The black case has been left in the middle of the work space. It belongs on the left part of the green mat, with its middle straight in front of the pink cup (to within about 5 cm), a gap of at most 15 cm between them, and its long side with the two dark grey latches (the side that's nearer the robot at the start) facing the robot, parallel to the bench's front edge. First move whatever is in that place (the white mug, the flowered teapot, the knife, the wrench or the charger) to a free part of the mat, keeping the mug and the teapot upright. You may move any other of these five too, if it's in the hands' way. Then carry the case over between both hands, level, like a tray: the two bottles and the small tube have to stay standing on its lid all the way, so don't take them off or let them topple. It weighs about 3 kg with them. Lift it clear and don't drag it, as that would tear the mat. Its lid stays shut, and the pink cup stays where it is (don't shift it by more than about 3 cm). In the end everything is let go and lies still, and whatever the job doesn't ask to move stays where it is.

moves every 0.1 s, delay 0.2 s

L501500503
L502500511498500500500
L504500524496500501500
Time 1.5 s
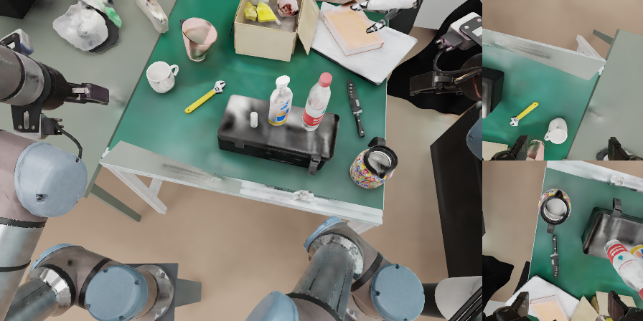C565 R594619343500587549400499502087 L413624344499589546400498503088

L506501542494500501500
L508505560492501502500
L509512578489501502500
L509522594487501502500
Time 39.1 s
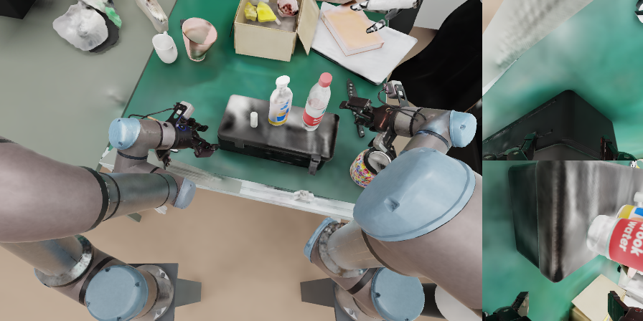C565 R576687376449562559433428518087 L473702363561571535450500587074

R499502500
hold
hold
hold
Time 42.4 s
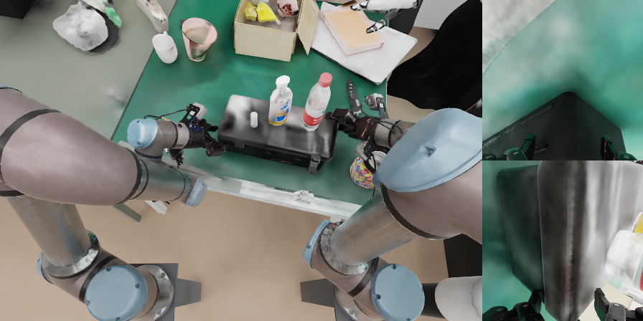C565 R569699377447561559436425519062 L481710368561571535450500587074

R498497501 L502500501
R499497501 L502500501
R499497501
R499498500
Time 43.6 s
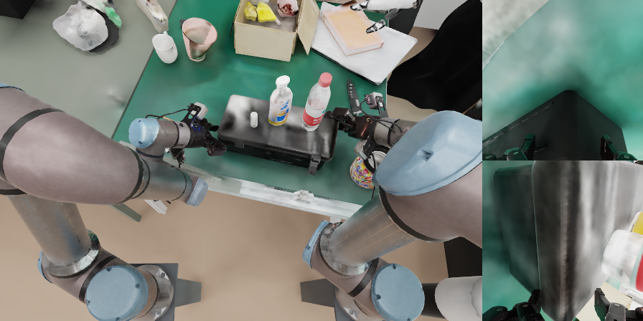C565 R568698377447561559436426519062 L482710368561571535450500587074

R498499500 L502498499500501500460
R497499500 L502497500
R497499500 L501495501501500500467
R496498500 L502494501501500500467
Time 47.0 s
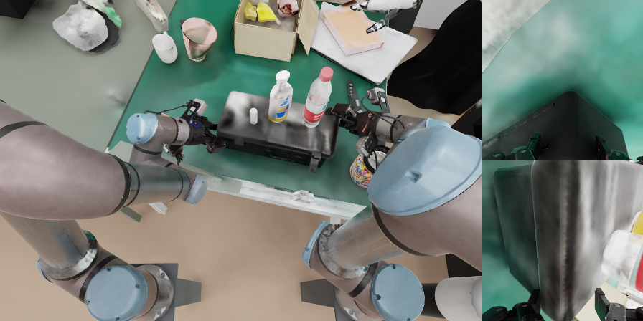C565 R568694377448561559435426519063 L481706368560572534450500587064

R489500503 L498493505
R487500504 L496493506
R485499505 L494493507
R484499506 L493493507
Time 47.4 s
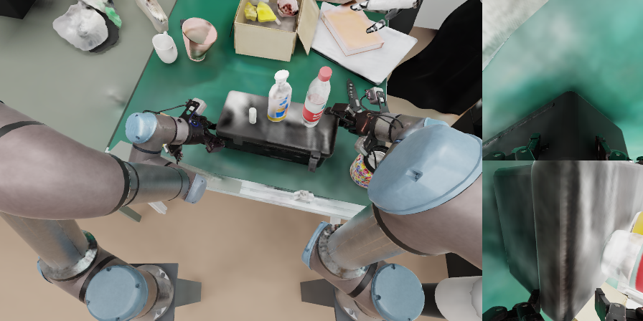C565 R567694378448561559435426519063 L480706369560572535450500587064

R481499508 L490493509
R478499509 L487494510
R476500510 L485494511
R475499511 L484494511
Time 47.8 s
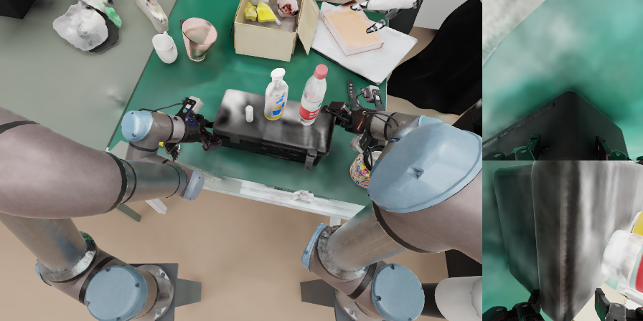C565 R564694379448561559435426519063 L477706370560572535450500587063

R474499511 L483494512
R474499511 L483494512
R474499511 L483495512
R477499510 L486495510
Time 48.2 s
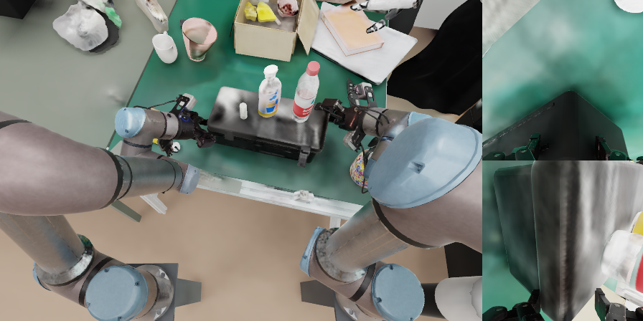C565 R559694382448561559436426519063 L473706373560572535450500586063

R477499510 L486495510
R476499510 L486495511
R475499511 L485495511
R474499511500498500500 L484495512
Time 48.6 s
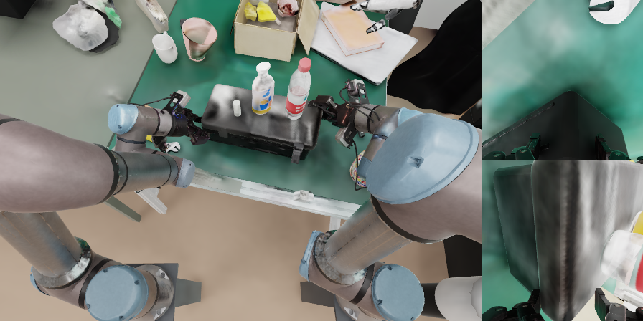C565 R555694385448561559436426519063 L468706376560572535450500586063

R474499511 L483495512501500498490
R473499511 L483495512
R473499511 L483494512
R476499509 L486494511
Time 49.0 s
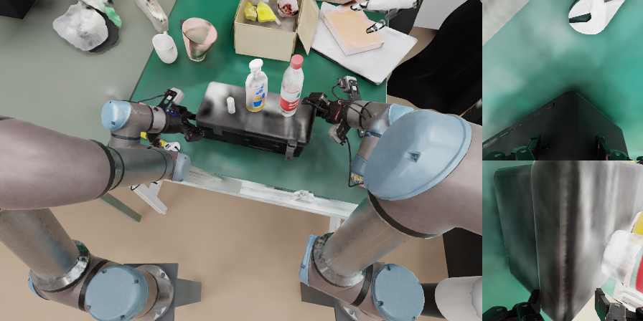C565 R550694388447561559435426519063 L463706378560572535450500586063

R476499509 L486494511
R476499510 L486494511
R475499510 L485495512
R474498511 L484495512
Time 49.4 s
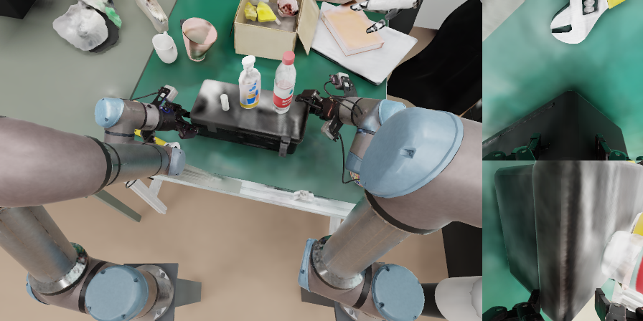C565 R545694391447562559435427519063 L458706381560572535449501586063

R473498511 L483495512
R473498511 L483495512
R473498511 L482495512
R476498509 L485495511
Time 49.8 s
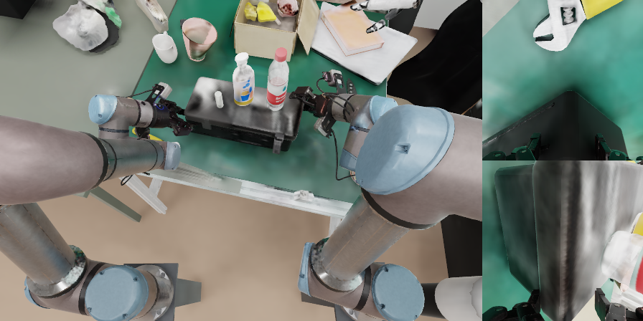C565 R540694393447562558435427519063 L454706384560572535449501586063

R476498509 L485495511
R475498510 L485495511
R475498510 L485495511
R474498511 L484495512
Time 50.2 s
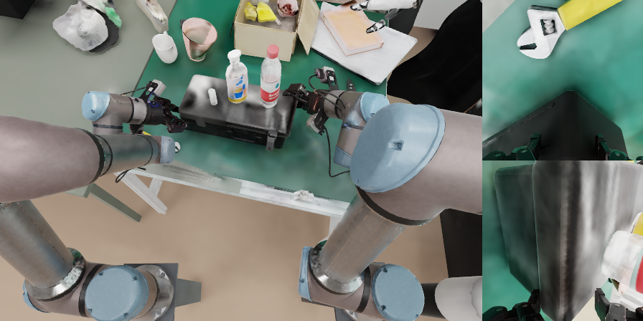C565 R535694396447562558435427519063 L449705386560572535449501586063

R473498511 L484495512
R473498511 L483495512
R473498511 L483495512
R475498510 L486495511
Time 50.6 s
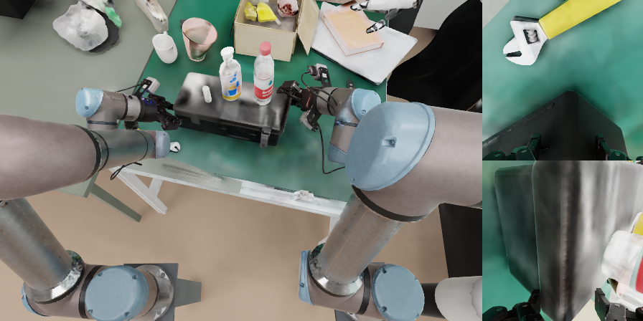C565 R531694399447562558435427519063 L444705389560572535449501586063

R475498510 L486495511
R475498510 L486495511
R474498510 L485495512
R473498511 L484494512
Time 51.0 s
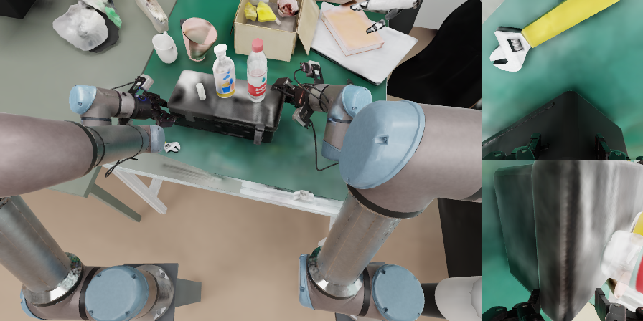C565 R526694402447562558435427519063 L439706392560572535449501586063

R473498511 L483494512501500499490
R472498511 L483494513
R472498511501498501500 L483495513
R475498509 L486495511
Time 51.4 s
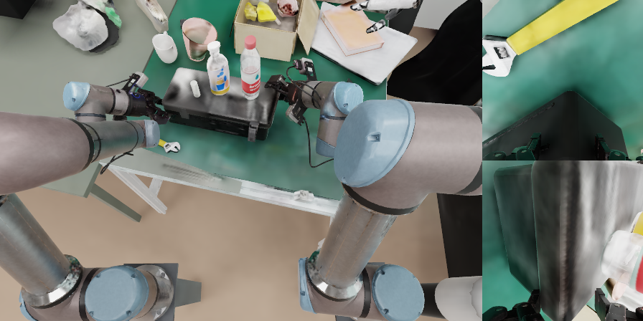C565 R521694405447562558435427519063 L435705394560572535449501586063

R475498509 L486495511
R475498509 L486495511
R474498510 L485495512
R473498510 L484495513
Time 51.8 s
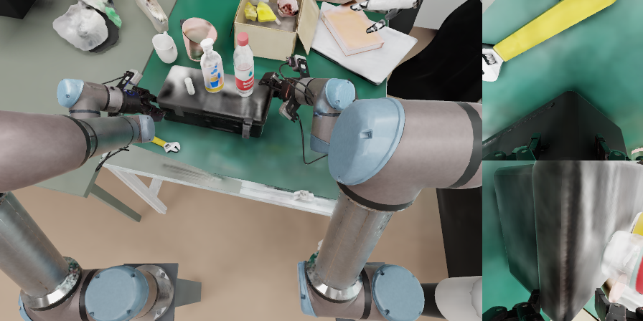C565 R516694407447561558435426518063 L430705397560572536448501585062

R472498510 L483495513
R472498511 L483495513
R471498511 L483495513
R474497509 L486495511
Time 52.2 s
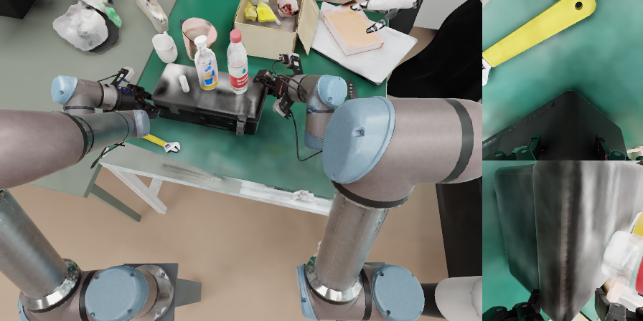C565 R512694410447561558435426518063 L425705400560572536448501585062

R474497509 L486495511
R474497509 L486495511
R474498509 L485495512
R472498510 L484494513
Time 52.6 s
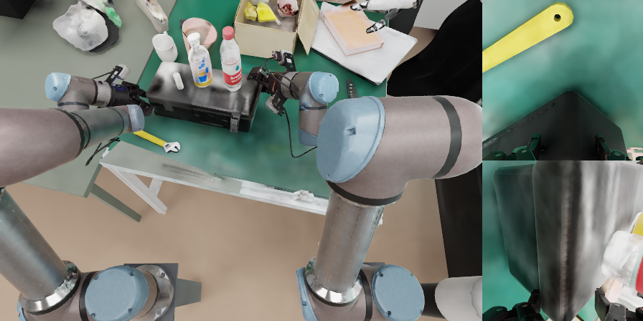C565 R507694413447561558435426518063 L420705402560572536448501585062

R472498510 L483494513
R471498510 L483494513
R471498510 L483495513
R474498509 L486495511
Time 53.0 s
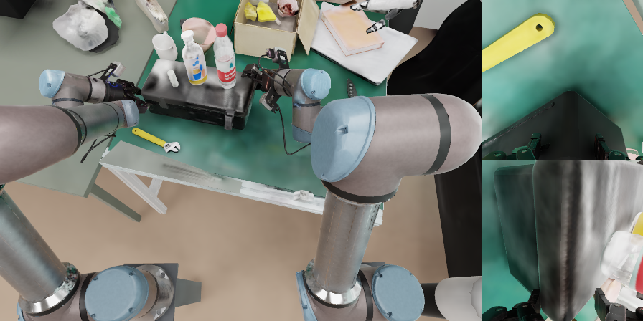C565 R502694416447561558435426518063 L415705405560572536448501585062

R474498509 L486495512
R474498509 L486495512
R473498510 L485495512
R472498510 L484495513
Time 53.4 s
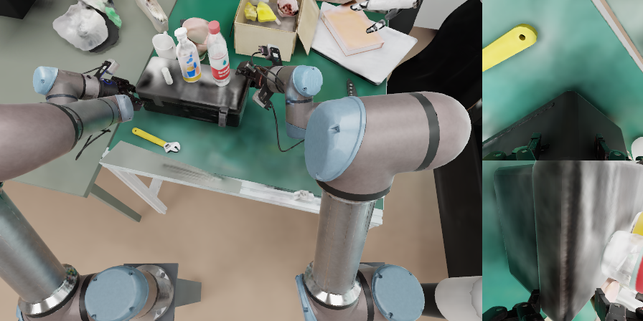C565 R497694419447561558435426518063 L411705408560572536448501585062

R472497510 L484495513
R473497509 L485495512
R474497509 L487495512
R476497508 L488495511501500499490
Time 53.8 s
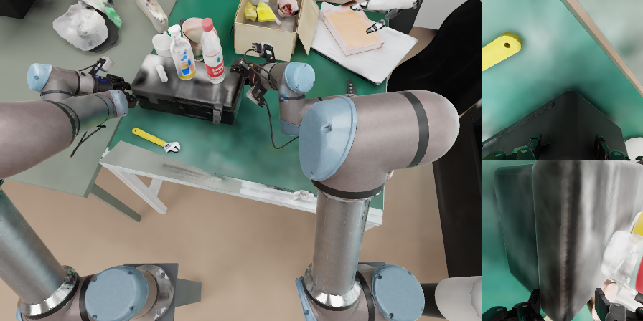C565 R492694421447561558435426518063 L406705410560572536448501585062

R478498506 L491495509
R480498506 L492495509
R481499505 L493495508
R481499504 L494495508
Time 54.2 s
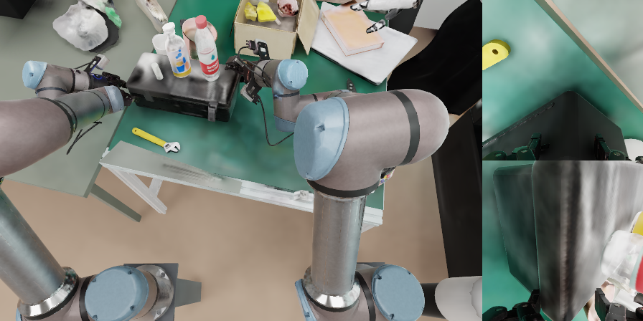C565 R488693424447561558435426518063 L402705413559572536448501585062

R484499502 L496495507
R485500502 L497496506
R486501501 L498497506
R487501501500498501500 L500498505
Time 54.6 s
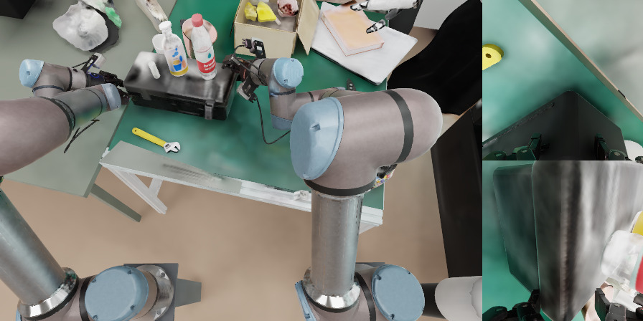C565 R486693425447561558435426518063 L399705414559572536447501585062

R489502500 L501499505
R489503500 L502500504
R490502499 L503499504
R491502499 L503499503
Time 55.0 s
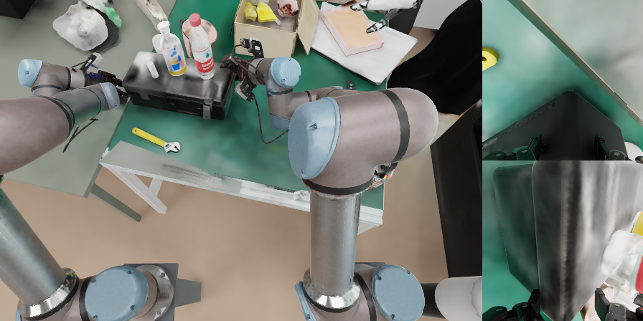C565 R484694426447561558435426518063 L398706415559572536447501585062

R493503498 L504499503
R493502498 L504498503
R494502498 L504498503
R494502498 L504498503
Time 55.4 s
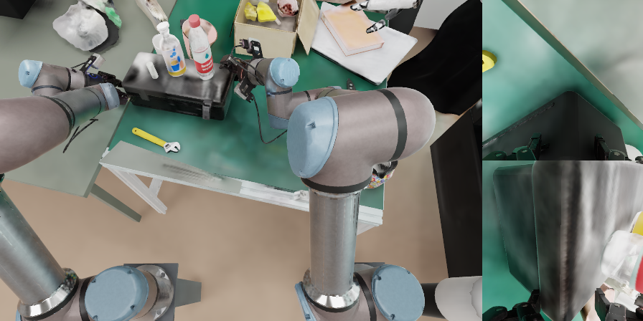C565 R484695427447562558435426518063 L397707415559572536447501585062

R495502498 L504498502
R495502498 L504498502
R496502498 L504498502
R496503498 L504498502
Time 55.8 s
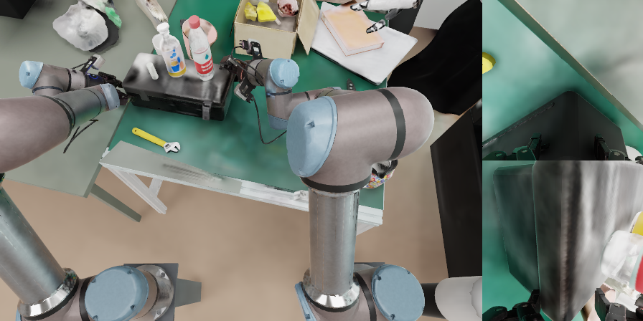C565 R484696427446562558435426518063 L397708415559572536447501585062

R497503498 L504499501
R497503499 L504499501
R498503499 L504498501
R498503499 L504499501
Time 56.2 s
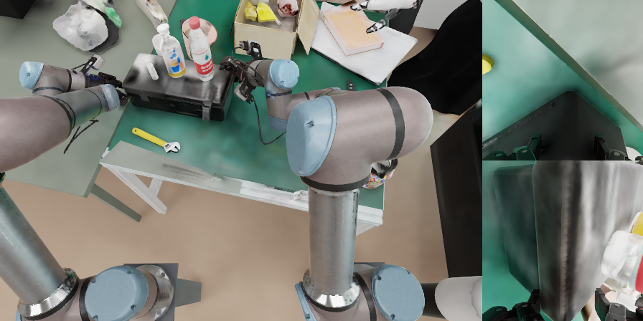C565 R484697426446561558435426518063 L397709415559572536447501585062

R499503499 L503499501
R499503499 L503499501
R499503499 L503499500
R499502499 L503498501
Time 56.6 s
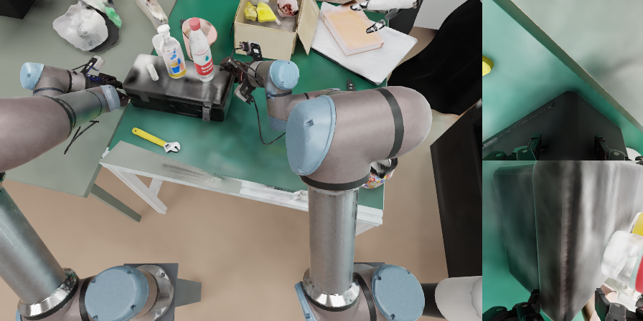C565 R484697426446561558435426518063 L397709415559572536448501585062

L503498501
L503498501
L503498501
L503498501
L503498501
L503498501
L503498501
L503498501
L503498501
L503498501
L503498501
L503498501
R500502500501499500515 L500498500501500499526
R502504500501499500515 L497499499501500499526
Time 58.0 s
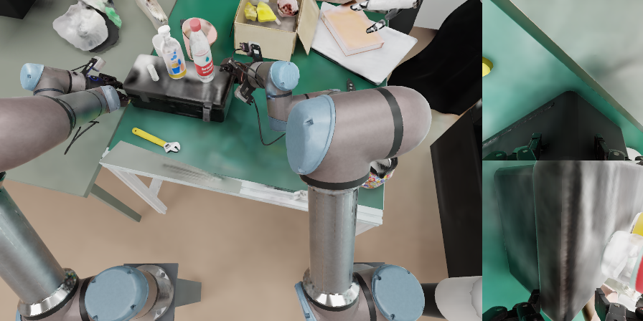C565 R484698426446561558435426518063 L397709415560572536448501585061

R505501496501499500515 L493495497501500499526
R509496493500500500515 L490490495501500499527
R513494490 L486487492501500500520
R515489489 L485483491
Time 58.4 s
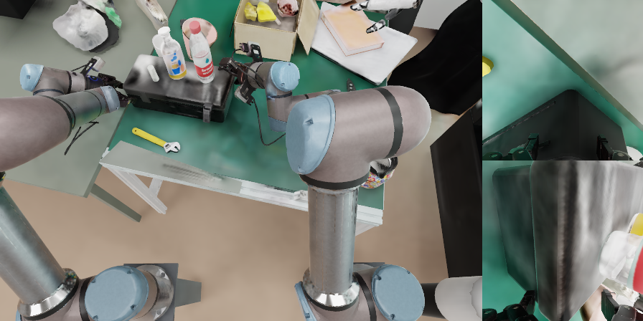C565 R484698426445561557435426516076 L397709414560571536448501585075

R516488488 L485481491
R516487487 L485480491
R516487487 L485480491
R515488488 L486482492
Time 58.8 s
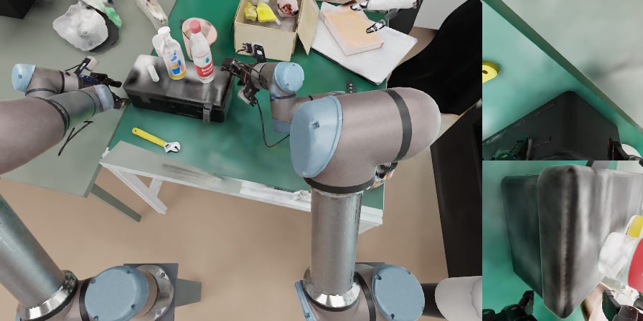C565 R486696423445561557435426517078 L393706413560571536448501585087

R515488488 L486482492
R515488488 L486482492
R515487487 L486481492
R516487487 L485481491
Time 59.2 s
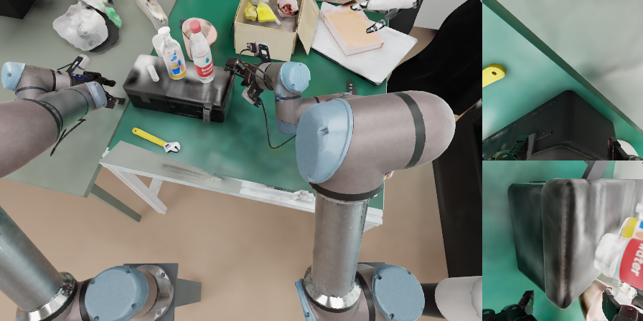C565 R489692420445561557435426517078 L390702410560571536448501585087

R516487487 L485480491
R516487487 L485480491
R516486486 L485480491
R514488488 L486482492
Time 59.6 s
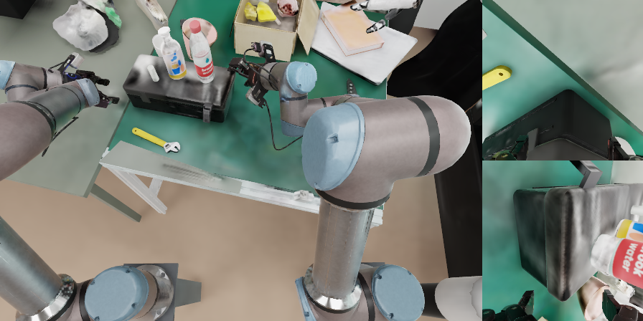C565 R493689417445561557435426517078 L387698408560571536448501585087

R511492491 L490486494
R508495495 L493490496
R505498497 L496494498
R504500499 L498496500
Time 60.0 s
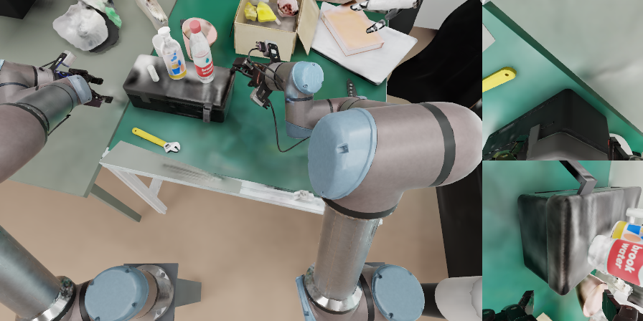C565 R495686414445561557435426517078 L383695407560571536448501585087

R503501500 L499497500
R502501500 L499497500
R502501500 L500498500
hold
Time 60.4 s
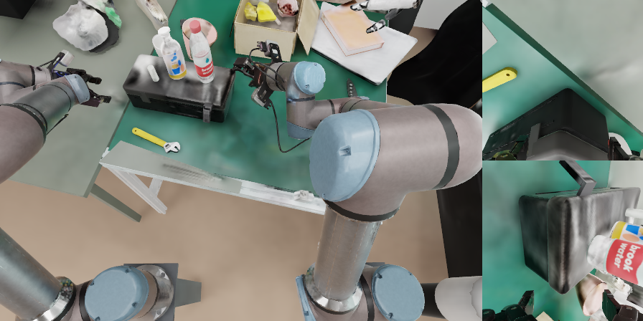C565 R496685413445561557435426517078 L383694406560571537448500585087

hold
hold
hold
hold
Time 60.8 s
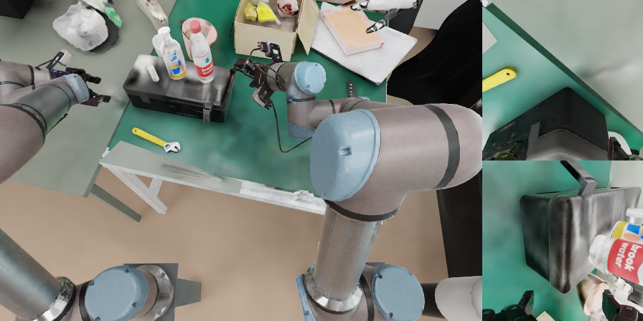C565 R496685413446561557435426517078 L383693406560571537448500585087

hold
hold
hold
hold
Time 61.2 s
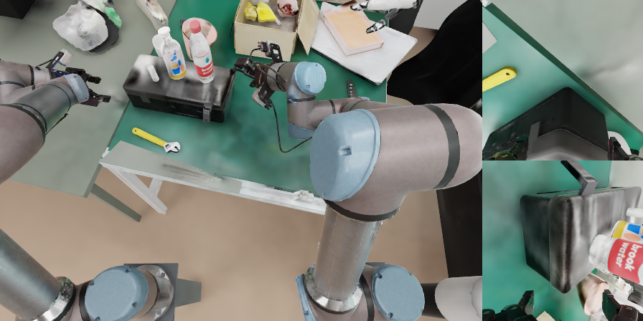C565 R497685413446561558435426517078 L383693406560571537448500585087

hold
hold
hold
hold
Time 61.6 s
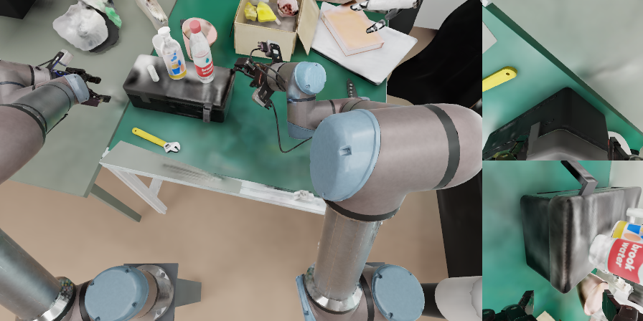C565 R497685413446561558435426517078 L383693406560571537448500585087

hold
hold
hold
hold
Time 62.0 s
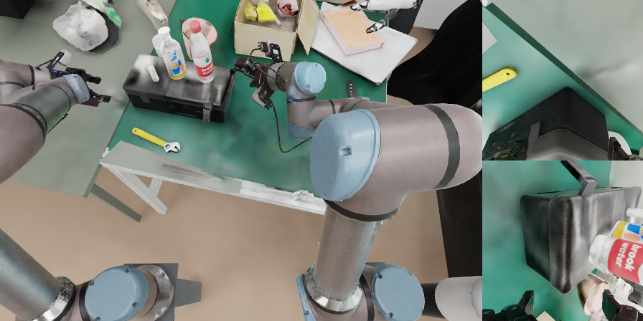C565 R497685413446561558435426517078 L383693406560571537448500585087

done
